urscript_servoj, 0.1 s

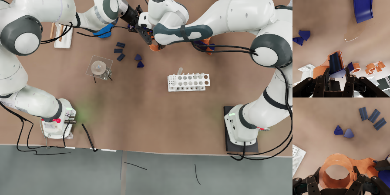R joints 33 25 21 -105 -11 129 -68, 392 -24 153, -1 0 -100, 81 59 -1, 78. L joints -18 20 -24 -119 -51 150 -65, 466 42 190, -3 -62 -78, 94 -28 19, 42. Camera -185 8 1154, 25 1 -97, 3 -100 -1
servoj([0.5834, 0.4398, 0.3669, -1.8403, -0.1844, 2.2478, -1.1810]) # right
rq_move(30) # right
servoj([-0.3060, 0.3466, -0.4227, -2.0688, -0.8929, 2.6212, -1.1362]) # left
rq_move(134) # left

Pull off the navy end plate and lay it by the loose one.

servoj([0.5826, 0.4384, 0.3679, -1.8429, -0.1838, 2.2494, -1.1798]) # right
rq_move(143) # right
servoj([-0.3078, 0.2984, -0.4151, -2.0663, -0.8649, 2.5785, -1.1903]) # left
rq_move(250) # left
